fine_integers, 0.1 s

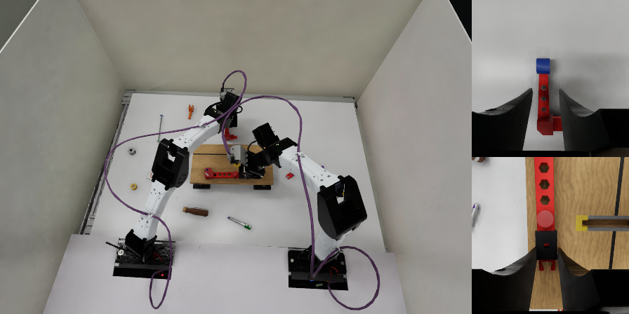R 291 -43 103, -3 64 -77, 100 4 0, 27. L 566 47 58, 71 2 -70, 4 -100 1, 35. Camera -108 -23 984, 47 2 -88, 5 -100 0
29143,-4307,10282,-17754,-18512,-6447,2719,56572,4725,5847,-28855,-611,-12152,3520

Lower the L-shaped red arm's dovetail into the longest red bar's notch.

29131,-4280,10300,-17737,-18503,-6450,1514,57203,4975,3043,-28837,-685,-11931,3548
